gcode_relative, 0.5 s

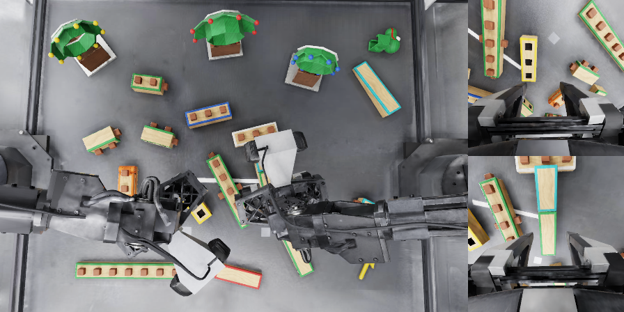R -7 -92 79, 23 5 -97, 26 -97 1, 51. L -52 97 120, 0 3 -100, -68 73 2, 51. Camera -7 -11 712, 9 -1 -100, 2 -100 1

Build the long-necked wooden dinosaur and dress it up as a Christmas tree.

T1 G91 G1 X45.4 Y0.3 Z32.4 A0.0 B0.0 C-0.4 S51.9
T2 G91 G1 X-36.9 Y-24.7 Z-13.4 A0.1 B0.0 C9.2 S52.0
